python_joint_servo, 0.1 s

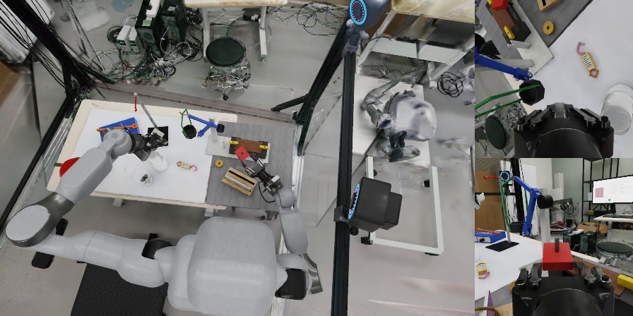R joints -67 67 19 105 17 -12 -30, 509 -42 143, 69 70 -18, 71 -70 -3, 52. L joints -88 -17 129 -103 -5 -18 43, 508 349 244, 42 -28 -86, -67 54 -51, 16. Camera 62 -32 1294, 36 2 -93, 10 -99 1
right.servo_j([-1.175, 1.162, 0.329, 1.829, 0.292, -0.211, -0.522])
right.gripper.move(0.052)
left.servo_j([-1.539, -0.289, 2.251, -1.790, -0.087, -0.321, 0.751])
left.gripper.move(0.016)

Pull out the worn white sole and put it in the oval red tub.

right.gripper.move(0.010)
left.servo_j([-1.594, -0.171, 2.289, -1.707, 0.172, -0.516, 0.684])
left.gripper.move(0.000)
